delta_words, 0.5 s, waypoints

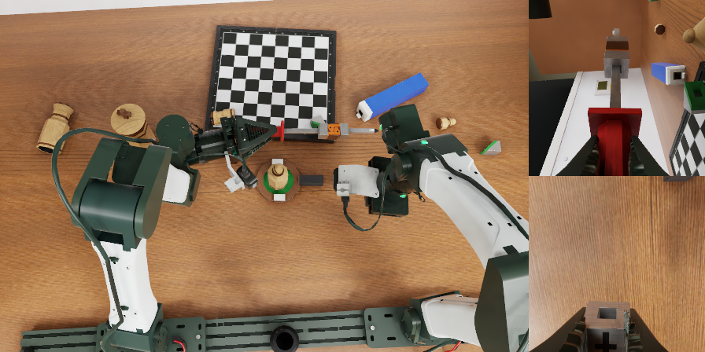R 194 824 241, -18 98 4, 6 -2 100, 24. L 1 769 356, 97 0 24, -2 100 9, 20. Camera 895, -1 94 33, 100 1 0

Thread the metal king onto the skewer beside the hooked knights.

R right 43 up 36 away 76 tipaway 3 ccw 5 tipleft 2 close 24 L close 20
